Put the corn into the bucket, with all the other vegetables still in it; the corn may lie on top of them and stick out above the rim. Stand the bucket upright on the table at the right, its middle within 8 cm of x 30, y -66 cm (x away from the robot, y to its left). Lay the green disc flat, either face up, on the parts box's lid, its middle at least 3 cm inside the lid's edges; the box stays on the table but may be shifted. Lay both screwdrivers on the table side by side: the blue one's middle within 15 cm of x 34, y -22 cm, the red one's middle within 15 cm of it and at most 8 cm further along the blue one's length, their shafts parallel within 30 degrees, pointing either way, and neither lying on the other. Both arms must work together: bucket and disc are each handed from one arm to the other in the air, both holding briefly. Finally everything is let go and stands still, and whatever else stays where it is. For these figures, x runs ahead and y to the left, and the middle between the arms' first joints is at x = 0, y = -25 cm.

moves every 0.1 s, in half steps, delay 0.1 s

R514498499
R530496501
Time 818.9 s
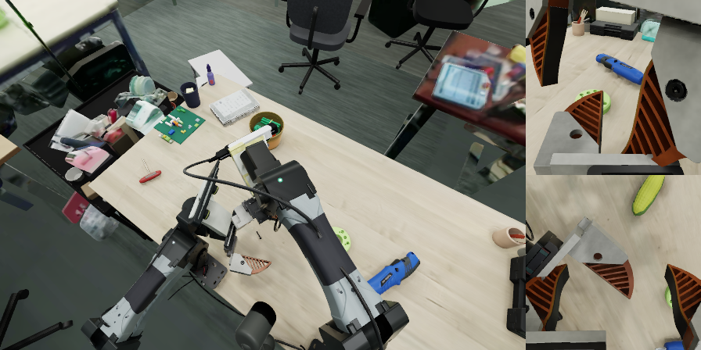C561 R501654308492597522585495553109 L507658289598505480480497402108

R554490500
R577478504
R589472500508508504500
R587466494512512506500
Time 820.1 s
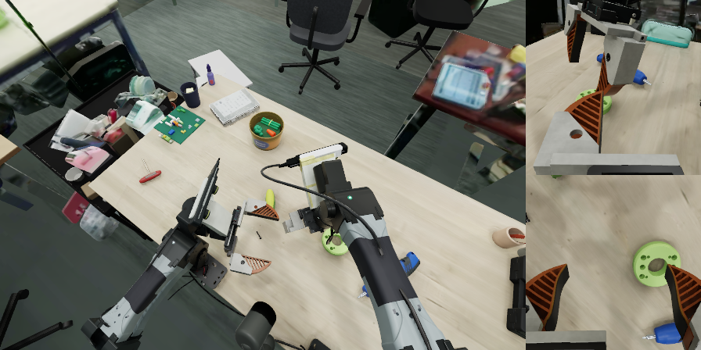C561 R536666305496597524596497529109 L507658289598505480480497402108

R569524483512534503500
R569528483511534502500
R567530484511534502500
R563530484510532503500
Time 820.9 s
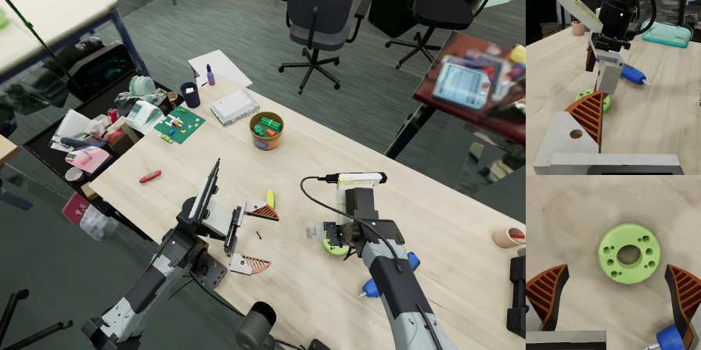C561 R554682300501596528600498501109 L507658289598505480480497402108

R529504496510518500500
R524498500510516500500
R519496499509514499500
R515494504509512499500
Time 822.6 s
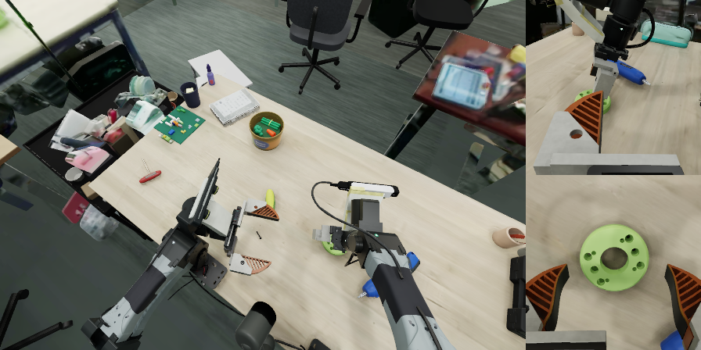C561 R559688299504595531599499488109 L507658289598505480480497402108

R501496502
R500496503
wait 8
R498510504
R497522507
R496538505
R494554495
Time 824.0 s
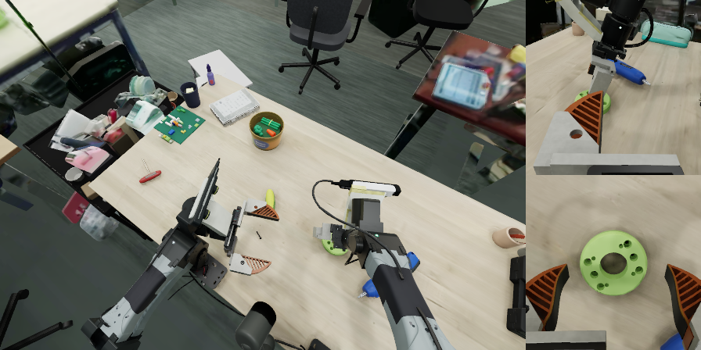C561 R559687302505593535599499487109 L507658289598505480480497402108

R492568481490498500500
R492570479487498502500
R494564477487498502500
R493552480488498501500
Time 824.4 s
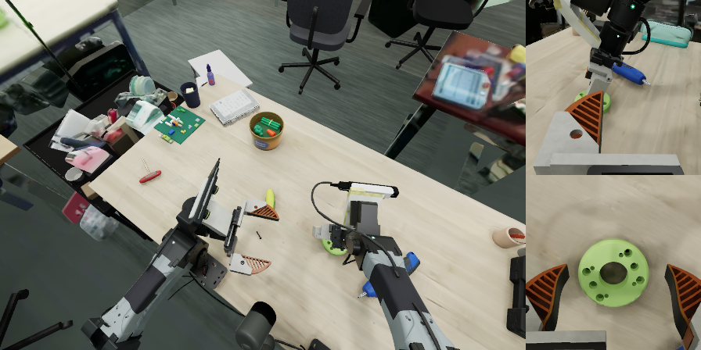C561 R560691303506593537599499487109 L507658289598505480480497402108

R490550480488498501500
R490552480488498501500
R494556477488498501500
R494558477487498502500
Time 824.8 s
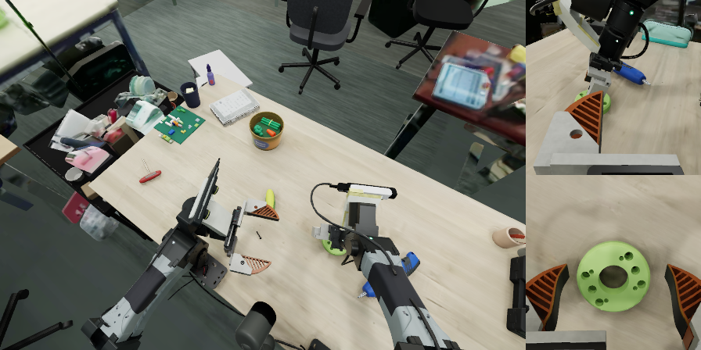C561 R560693303506592538599499487109 L507658289598505480480497402108

R494552477487498502500
R492546479488498501500
R492540479488498501500
R492538479488498501500
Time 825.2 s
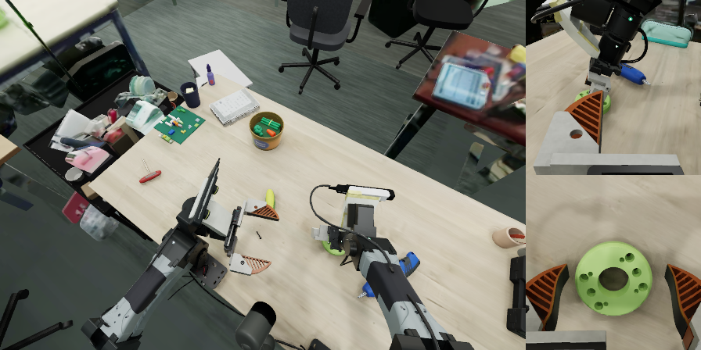C561 R560696303506593537599499487109 L507658289598505480480497402108

R494536477488498501500
R494536477488498501500
R494530482491498501500
R496518491
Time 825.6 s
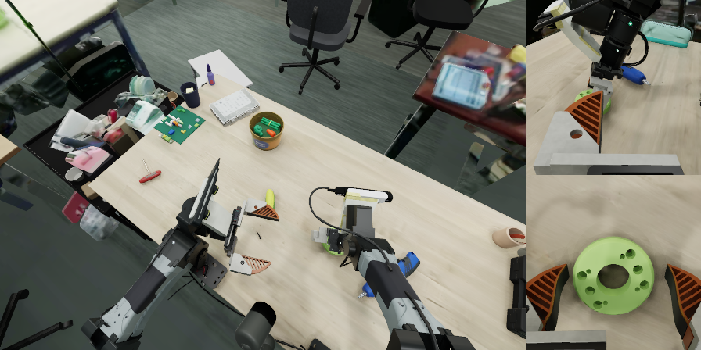C561 R559699301505594534599499487109 L507658289598505480480497402108

R496506498
hold
hold
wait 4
R497500500500498500460 L502498506492498503500
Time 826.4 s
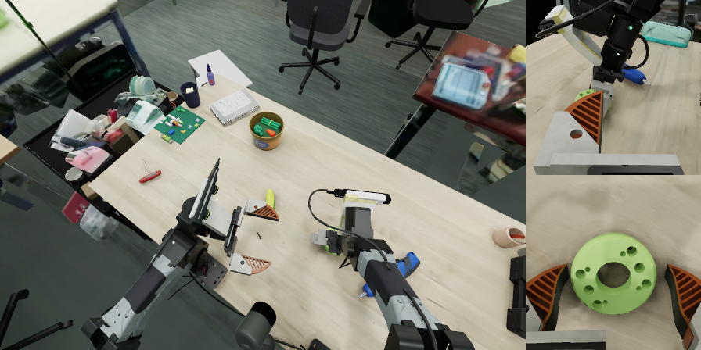C561 R559700300505594533599499487109 L507658289598505480480497402108

R497500500500500500460 L501496512486498505500
R500500500500500500460 L504492522474496511500
R500500500500500500460 L504484529463496514500
R500500500500500500460 L506472533461496514500
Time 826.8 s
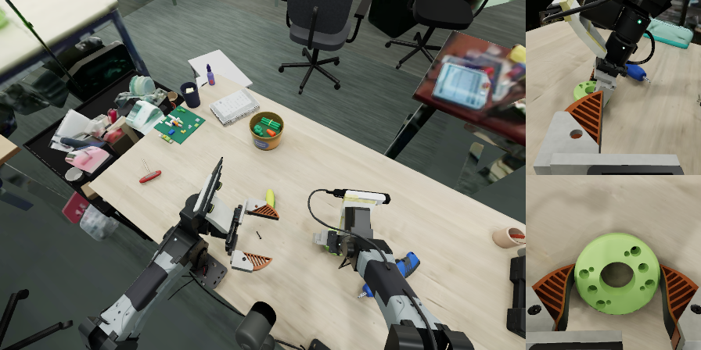C561 R559700300505594533599499487090 L508660292598508481483485403108

L505466531461496514500
R500486500 L505466531461496514500
R500472500 L506466533462496512500
R494452505509500509490 L507466534462496512500
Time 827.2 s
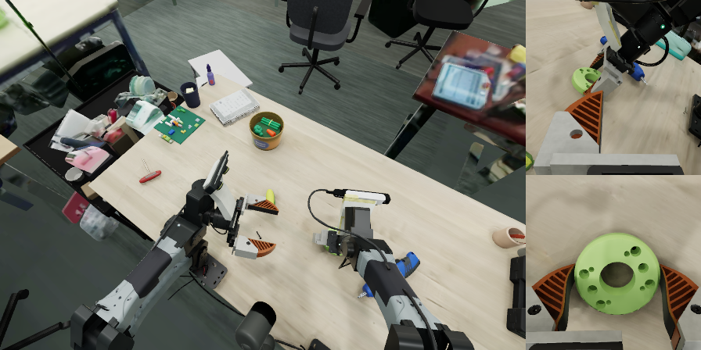C561 R559700300505595532599499487090 L509658298598514483490459409108

R489432513521502515490 L507466534461496514500
R485416528534504523490 L507464534462496512500
R479410530540506528490 L508464536464496511500
R477418526539508531490 L510464537464496511500
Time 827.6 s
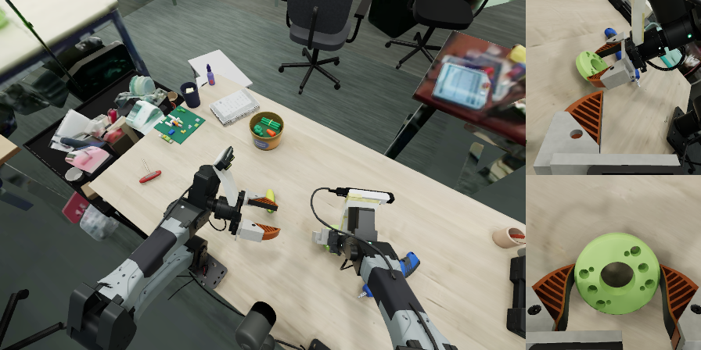C561 R557693301499592539599506488090 L510657303596521483500436423108

R474426521536508533490 L510466537464496511500
R472426523536508536490 L509464540464496511500
R472426523536508536490 L509464540465496510500
R469424522536506536490 L510464542465494510500
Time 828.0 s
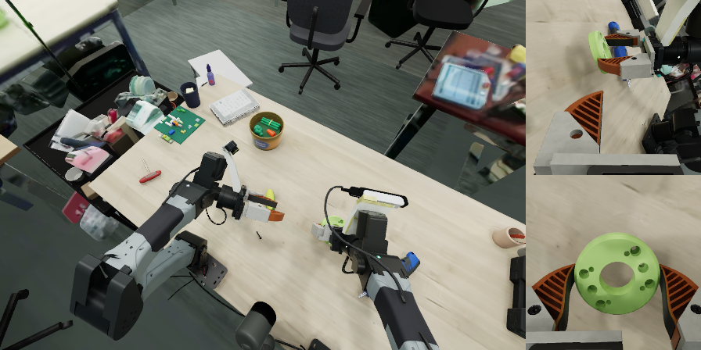C561 R553684305489582556597521489090 L511655309594527480511419443108

R468424521534506537490 L510466542465494510500
R468424521534506537490 L512464543464494511500
R470424519534508537490 L512468543464494511500
R470426519534506537490 L513470545464492511500
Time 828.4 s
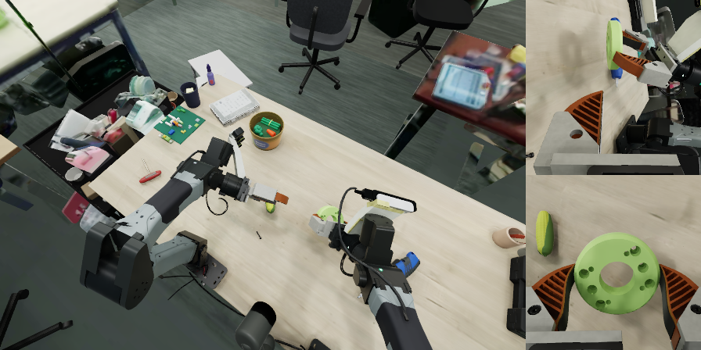C561 R548675310478567571592538492090 L512653315592531475521409465108

R468428518531506537490 L511470546465492513500
R466430517531504537490 L511472546462492515500
R464430516530504538490 L512474548463492514500
R460432516530504538490 L512476548463492514500
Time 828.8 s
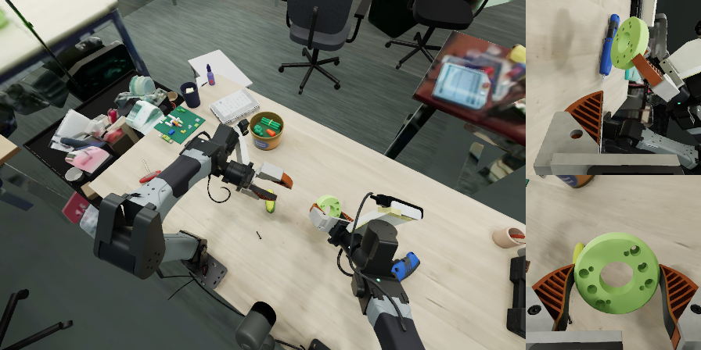C561 R544666315473548583585552498090 L514650320590533471531406489108

R459434515530502538490 L512476548462490515500
R463436517528502536490 L514476547462490515500
R464444518526502536490 L514476547462490515500
R465456523523504535490 L515478546460492516500
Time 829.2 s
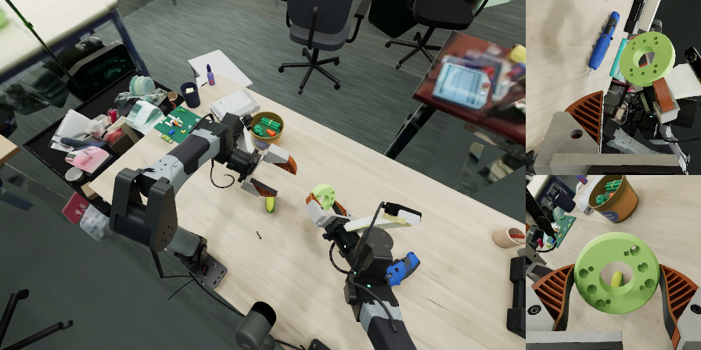C561 R538654319467524591576564510090 L516648326587535466541410513108

R471470521516504533490 L516480543463492514500
R484484516507506527490 L513484535475494510500
R493484517508508524490 L513484525479494508500
R494482519510508520490 L514484519480494507500
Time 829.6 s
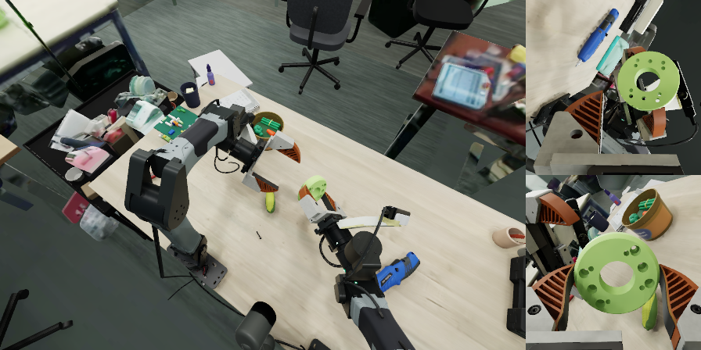C561 R532648322464508593566572520090 L518646331586535462548418531108

R494484519510508517490 L514484517480496507500
R497490517506508515490 L513486515480496507500
R502488516507508513490 L515488514485498506500
R505490511504506509490 L513490511490498503500
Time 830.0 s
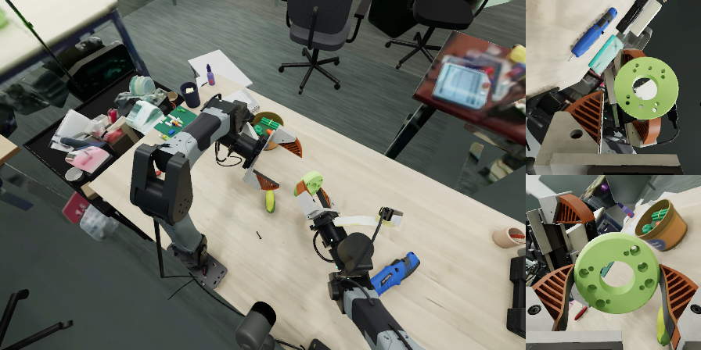C561 R529646324465499594561576524090 L519644334585535461550424541108

R504490512504506509490 L514490502490498503500
R501488514507506510490 L516490498490498503500
R497488517507506510490 L516490496488500504500
R501492514505506506490 L513490498491500501500
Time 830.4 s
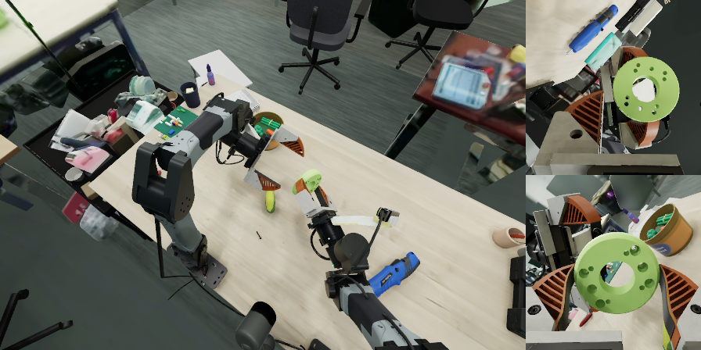C561 R528646326466495594558577525090 L520644333584535460552428546108

R505488511504506505490 L510488503
R509482509505504504490 L509490506
R509480509505504504490 L509490506
R507482507 L509490506
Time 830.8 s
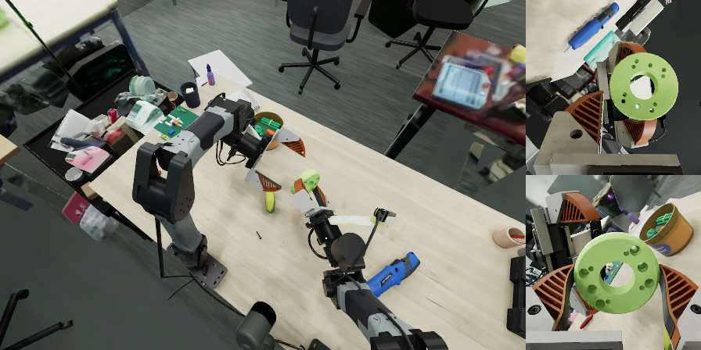C561 R528647326466495594558578525090 L520644333584535459553430548108

R507482507 L507492503
R507482507 L504496502
R505482506 L503496500
R505484506 L503496500
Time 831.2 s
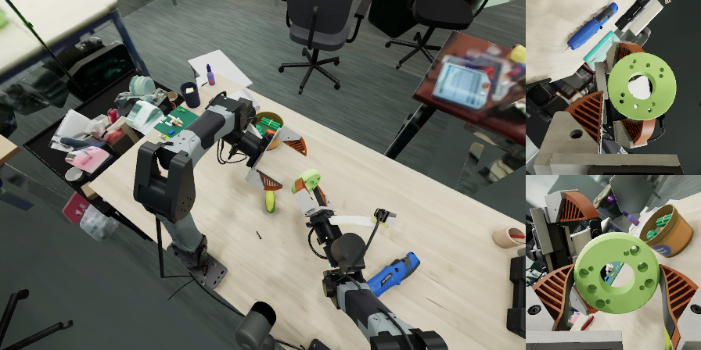C561 R528647327467494594557578524090 L521643333584535459553430548108

R504484505 L503496500
R502488503
R501494502
R501496502
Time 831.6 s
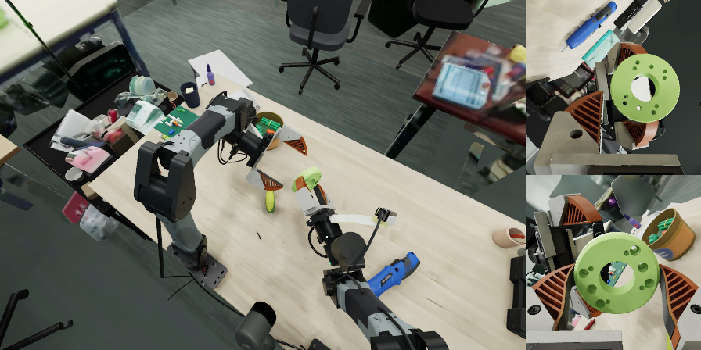C561 R528645327468493594557578525090 L521643333584535459552430548108

hold
hold
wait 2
L510506497500498500500
L518512494500496500500
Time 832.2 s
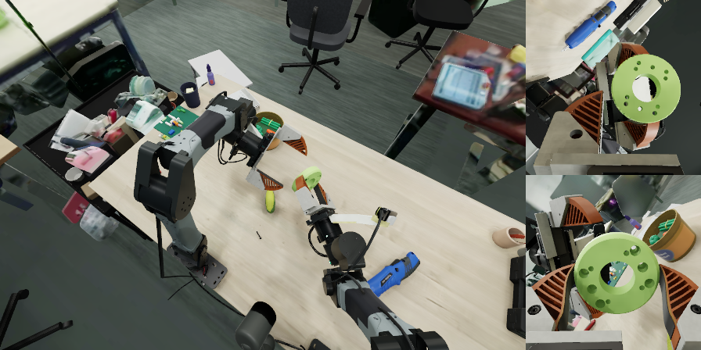C561 R528645327468492594557578526091 L522643334585534459552429548108

L525514480495494504500
L520514463487492507500
L516506461486492508500
L510506466486492508500
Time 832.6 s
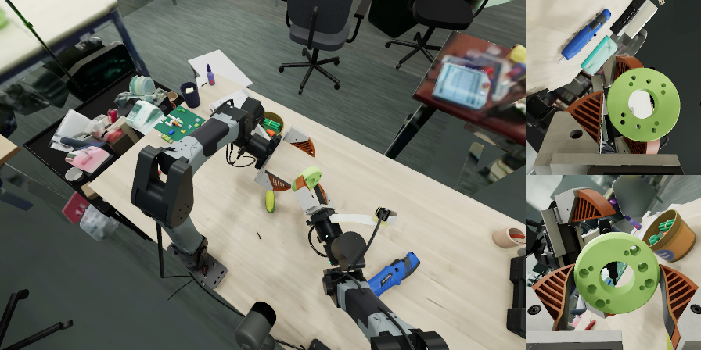C561 R528645327468492594557578526091 L527645333586534461549425545108

L505512472486492508500
L501512474489494508500
L500510476491494509500
L500508476495496506500
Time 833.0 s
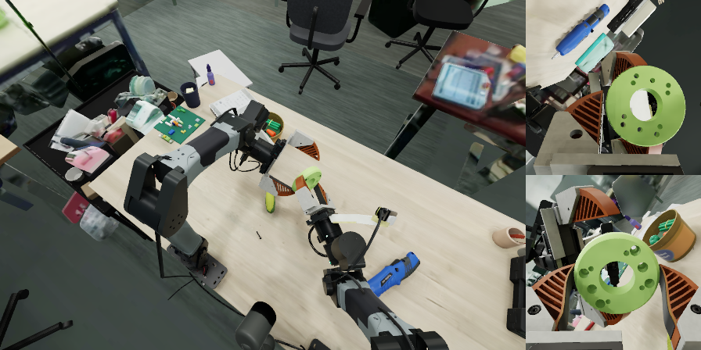C561 R528645327468492594557578526091 L530645330586533461549428549108

L500508476497496507500
L496510481497496507500
L493512487497496507500
L491514491499496506500
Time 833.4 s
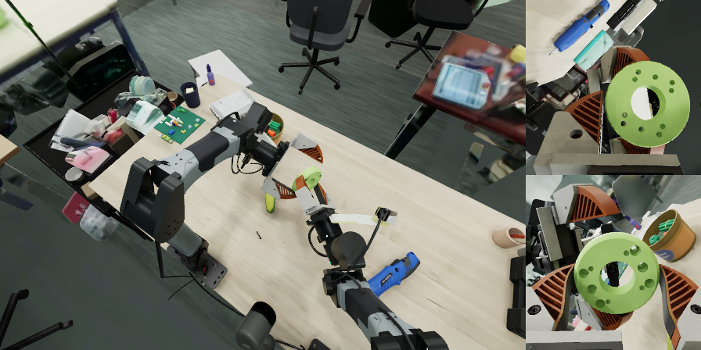C561 R528645327468492594557578526091 L532644328586532461549429550108

L490514493502496506500
L490514493502498506500
L491512491504498505500
L493510493
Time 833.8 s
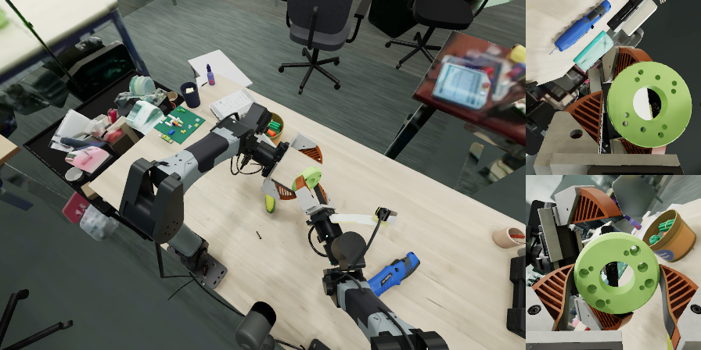C561 R528645327468492594557578526091 L531645327586533461550430551108

L495506496
hold
hold
L500500500500500500460
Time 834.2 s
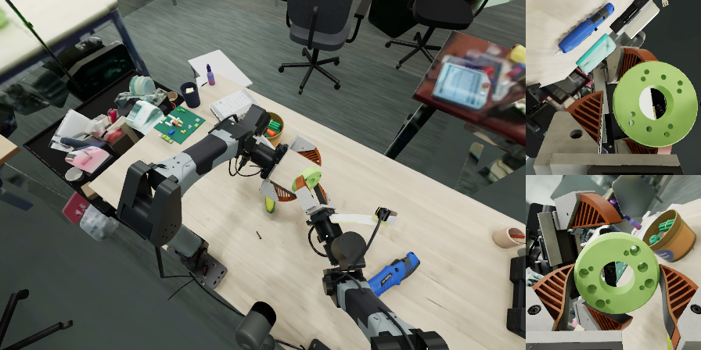C561 R528645327468492594557578526091 L531645327586535462551430551108

L500500500500500500460
L499500498500500500460
L499500498500500500460
L499500498500500500460
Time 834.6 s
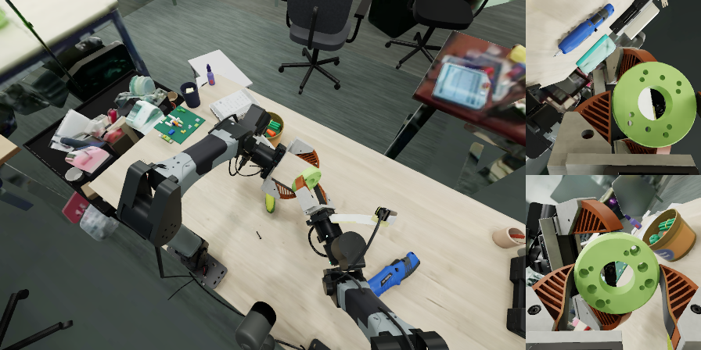C561 R528645327468493594557578526091 L531645327586535462550430551091

hold
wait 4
R502500499500500500519
R502500499500500500519
R502500499500500500516
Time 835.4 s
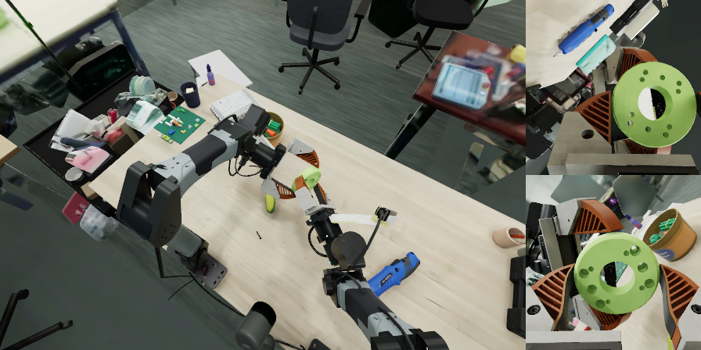C561 R528645327467493594557578526099 L530646327586535463551430551091

L503496500
R504500495 L494498512
R506498491 L488500524
R515498477497500500500 L476494549510498497490
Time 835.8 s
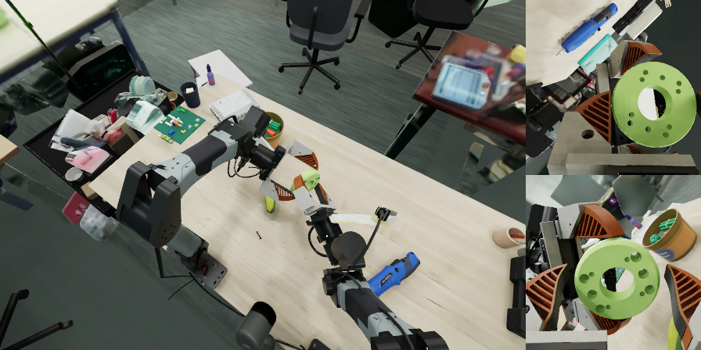C561 R528645327467492594557578526107 L529647325585536461552432552091

R523496464 L471484580524496495490
R533504454488504497500 L469480594535494494490
R534524448475504496500 L468484597544496496490
R534530448472504495500 L466494596544496500490
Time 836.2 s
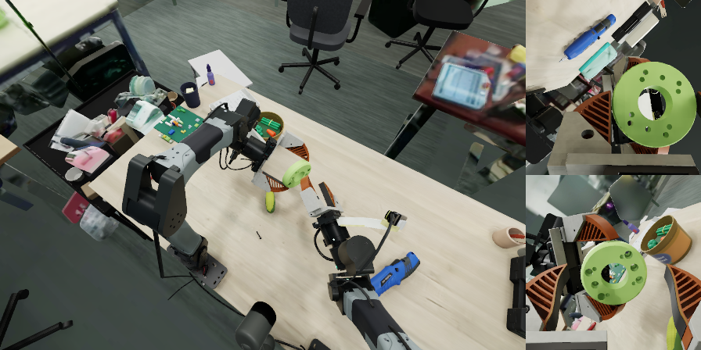C561 R533642324471495596558579521107 L524645334586539466551430550091

R535524450474504494500 L464500597544494503490
R537530452473504493500 L462504598543494506490
R536530454473504493500 L461504597540494508490
R535522460477504495500 L460506598539494509490
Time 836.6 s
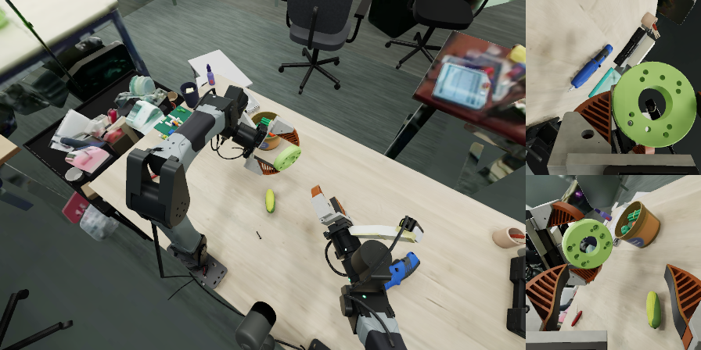C561 R540646316476513596560580504107 L518645347586546478551422536091

R535512463478504494500 L458510596537494510490
R535502467481504494500 L458512596537494513490
R535496470483504493500 L458512596535494514490
R536498472481502494500 L457512598535494514490
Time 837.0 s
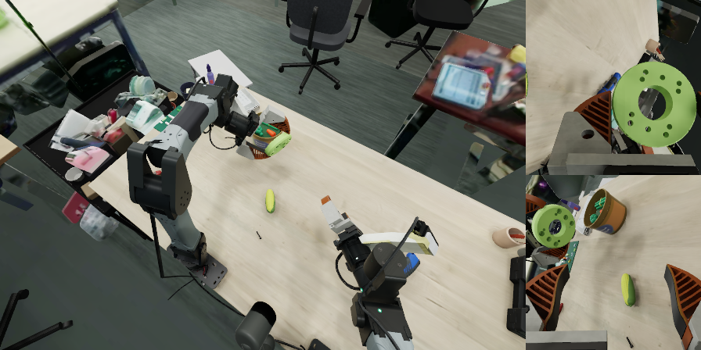C561 R547651310482530594562578487107 L512645359584553490554419523091

R535504470480502492500 L454512597533494515490
R535504470480502492500 L454514600534494517490
R535504470480502492500 L454514600534494517490
R536504472481502494500 L452516601534494517490
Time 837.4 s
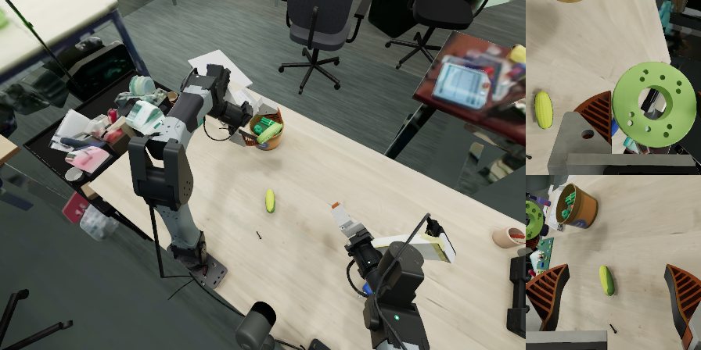C561 R554653304487545588562573471107 L505647371580560501559420512091

R536504472481502494500 L452516601533494518490
R536508472478502494500 L450518602532494521490
R537510473478504494500 L450518602532494521490
R539514475478504494500 L449520601531494522490
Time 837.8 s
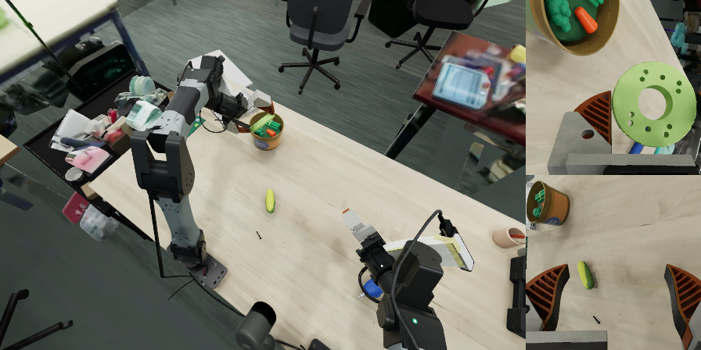C561 R561655298493558581563566459107 L499649384575565513566425501091

R540522474474504494500 L448522602531492522490
R542526472472504495500 L446522600529492523490
R543526474473506493500 L446522600528492525490
R547526473474506491500 L445524601528492525490
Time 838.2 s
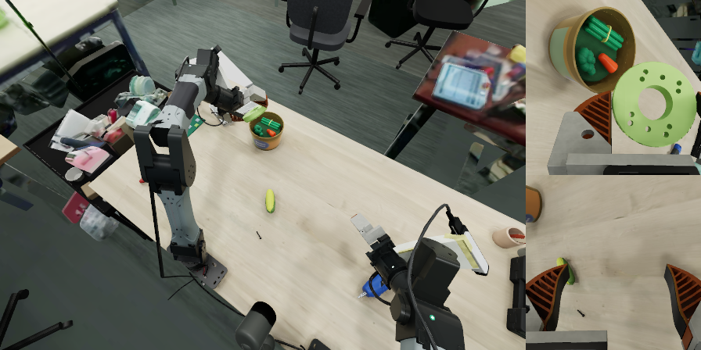C561 R567657293496569572562558448107 L493652396568570524573432492091

R549528472471508491500 L445526601527494527490
R551530471471508491500 L442528598524492527490
R549530469470508492500 L441528599525492529490
R549532469470510492500 L441528599525492529490
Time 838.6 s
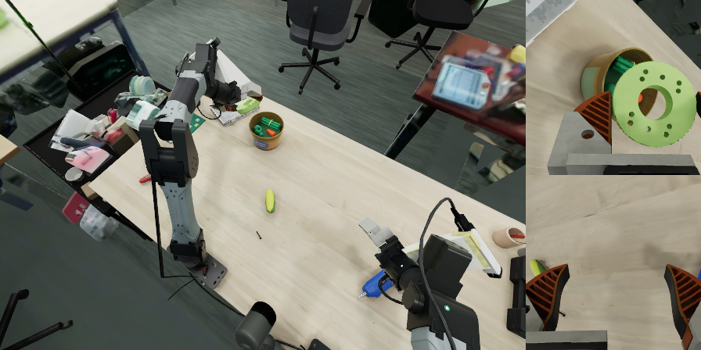C561 R573661289501579561561548437107 L487655409559573534580442485091

R549532469470510492500 L438530599525492529490
R550534467470510492500 L440532598524492530490
R551534465470510492500 L438536596522492531490
R550536467468510493500 L438538596521492532490
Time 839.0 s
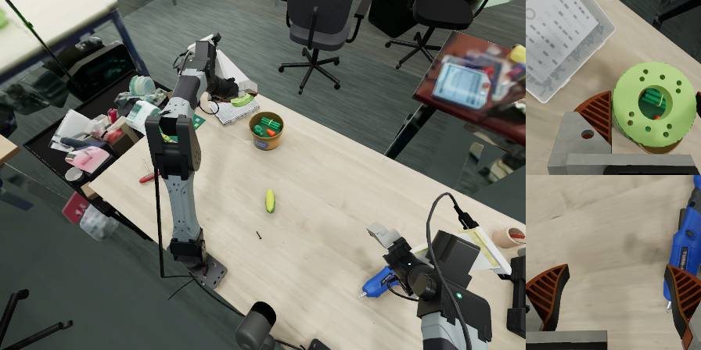C561 R580665284507587548559536428107 L481660421549576544587455481091

R549536465468508493500 L437540594521490532490
R549538465468510493500 L436544593519490533490
R548540463468510493500 L435546591519490533490
R546542465467510495500 L435552588517490534490
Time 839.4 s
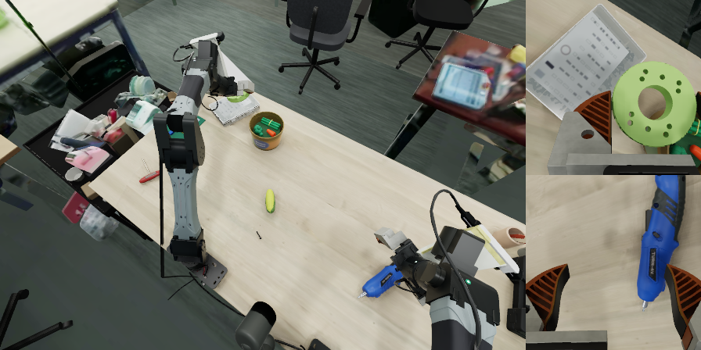C561 R587670280511593535556523420107 L476665433537577552593470478091

R542542465468510493500 L438554579516490533490
R532534472475508496500 L447544560513490525490
R524530475478506496500 L455540547511490522490
R519526479480506497500 L462536542510492520490
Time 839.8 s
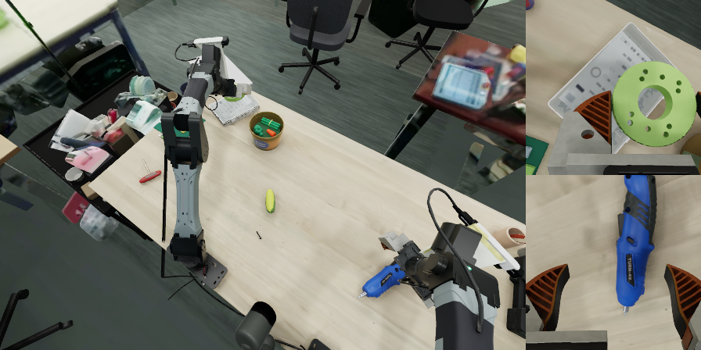C561 R592675277515596522554510416107 L471673442526578557596484478091

R515528479482506498500 L464542536507492520490
R513526481483506500500 L469550529503492518490
R510524483484506499500 L473548527503492515490
R507520485487504499500 L475540520501494512490
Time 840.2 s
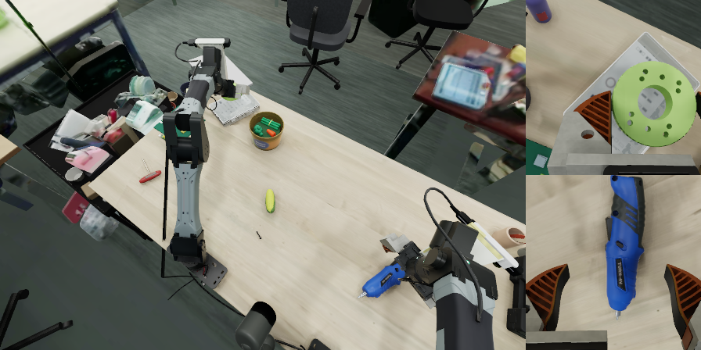C561 R594677275517597515553504415107 L468675446520576562597491479091

R503518488490504500500 L481544514500494510490
R502518489491504501500 L483550510497494510490
R502520489491504501500 L483556510497494510490
R500522490491506501500 L484556509497494510490
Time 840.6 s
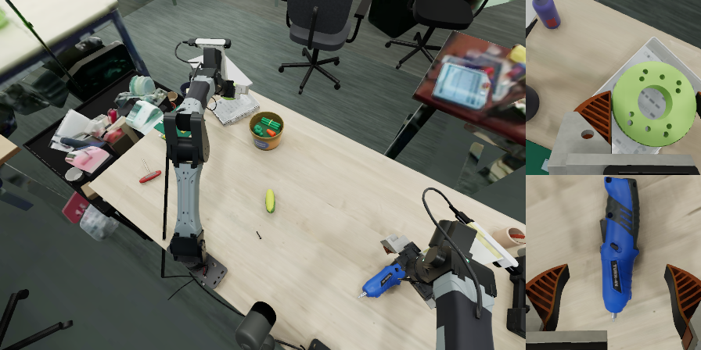C561 R595678275518597513552502415107 L466676448517575564598495480091

R500522490492506503500 L487556507497496510490
R500520490492506503500 L489550505496496508490
R497520490492504503500 L489542505495496506490
R499518491492504503500 L490536507496496505490
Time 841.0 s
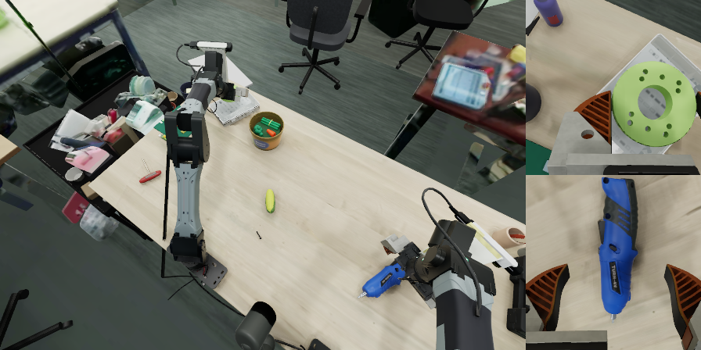C561 R596678274519598512551501414107 L466679448515575564598498480091

R499518491492504503500 L490536507496496505490
R499516491494502502500 L490534507498496504490
R497508492 L490534507498496504490
R497506492 L492530506
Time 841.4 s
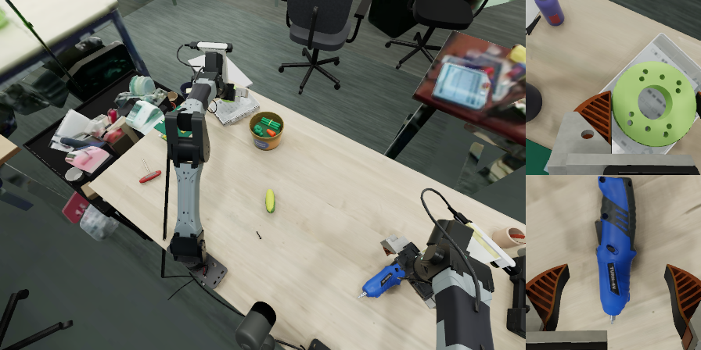C561 R596680274518598510550499414107 L465680448514576564598499481091

R495506494 L494522502
R496506495 L497508502
R495506494 L500496503
R496506495 L500492503
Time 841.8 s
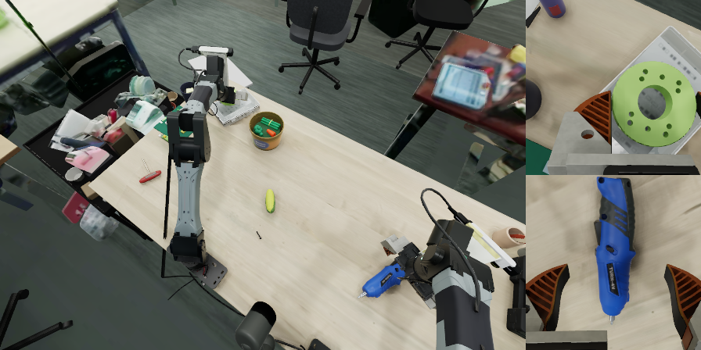C561 R596680274519598509550499413107 L465684449512577563598500482091

R496504495 L501494502
L501494502
L500494500
L501494502
L501494502
L500494500
L501496502
L501496502
R497512500500500500477 L502500499502500499490
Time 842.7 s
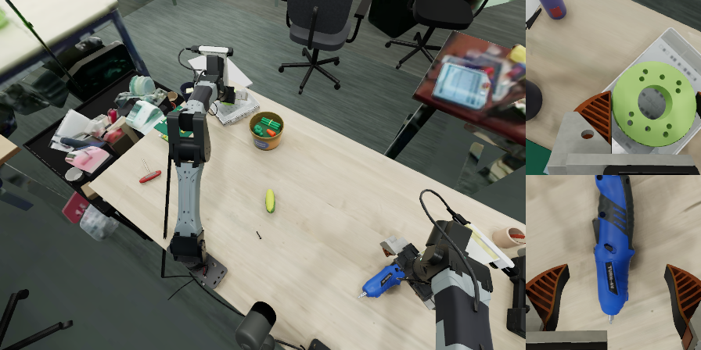C561 R596681273518598509550498413107 L465684449512577563598500482091

R493522500500500500477 L505502496505500496490
R488544501500498500489 L508518487509502491490
R486552505 L511520477509502489490
R485544503 L511494477509502489490
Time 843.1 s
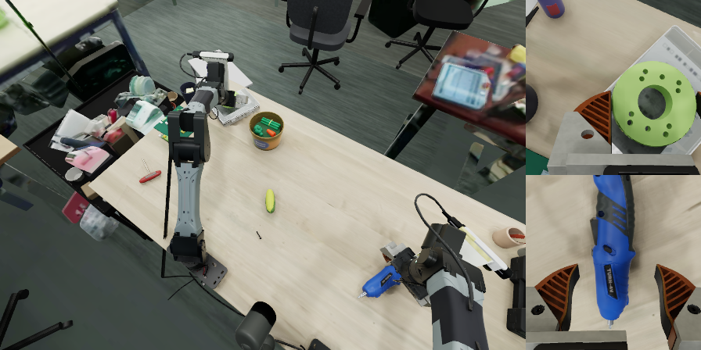C561 R595686273518598509550498414085 L465689449512574566598500482091

R491540501 L507480483504502492490
R496536505 L506486488503502493490
R498536504 L506488491
R498532504 L505492489
